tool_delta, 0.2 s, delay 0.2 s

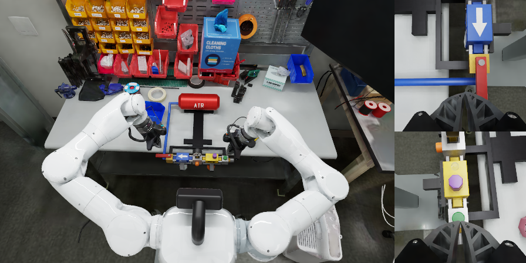R 151 956 538, -33 94 5, 13 0 99, 0. L -174 969 573, 27 96 -1, -4 0 -100, 0. Camera 1061, 1 83 56, 100 -1 0

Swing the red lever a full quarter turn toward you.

R500500500500500500500 L497502512500500500500
